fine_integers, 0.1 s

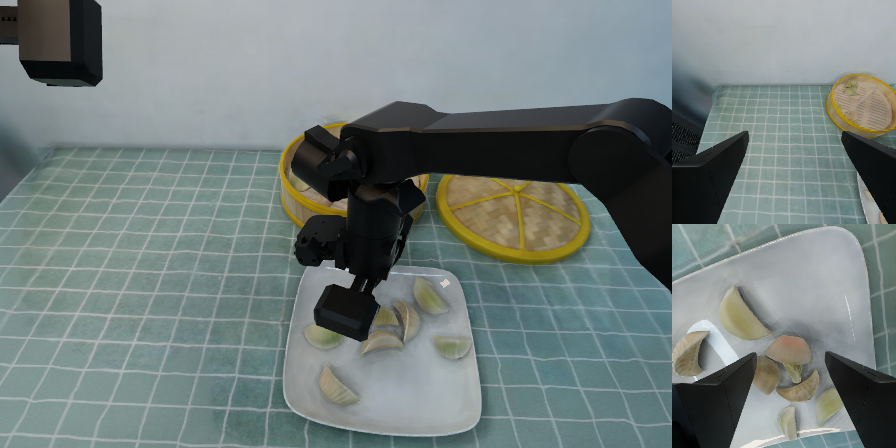R 315 -9 48, -1 0 -100, 92 -39 -1, 64. L 353 295 336, 75 0 -66, -1 -100 -1, 86. Camera 8 39 495, 71 -2 -71, -1 -100 2
31471,-909,4806,-26164,-17325,114,6355,35335,29525,33648,-28579,196,-13024,8551

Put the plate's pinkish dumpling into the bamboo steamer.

31471,-882,3300,-26163,-17325,112,6078,35336,29539,33650,-28580,191,-13025,8551
